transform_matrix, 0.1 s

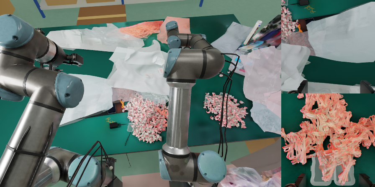R 752 -283 15, -16 -30 -94, -89 45 1, 88. L 373 309 436, 49 0 -87, 2 100 1, 87. Camera -114 24 934, 55 -1 -83, -4 -100 -2
right matrix: -0.423 -0.892 -0.160 0.752 -0.839 0.452 -0.303 -0.283 0.342 0.007 -0.940 0.015; gripper: 0.088
left matrix: -0.870 0.021 0.493 0.373 0.024 1.000 0.001 0.309 -0.493 0.013 -0.870 0.436; gripper: 0.087

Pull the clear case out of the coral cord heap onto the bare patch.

right matrix: -0.418 -0.895 -0.159 0.751 -0.842 0.447 -0.304 -0.285 0.343 0.007 -0.939 0.011; gripper: 0.047
